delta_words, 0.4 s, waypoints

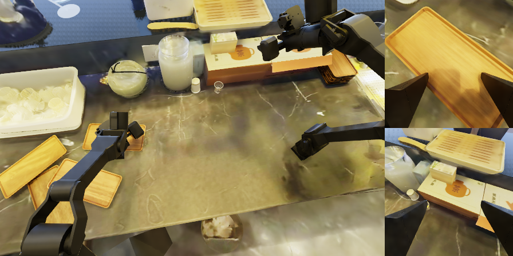R 267 449 534, -38 66 65, 86 -2 52, 86. L -297 705 276, -35 84 41, 76 0 65, 86. Camera 732, 0 91 42, 100 0 0

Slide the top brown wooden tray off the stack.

R tipaway 0 L right 8 down 2 away 7 tipnear 2 ccw 3 tipright 2
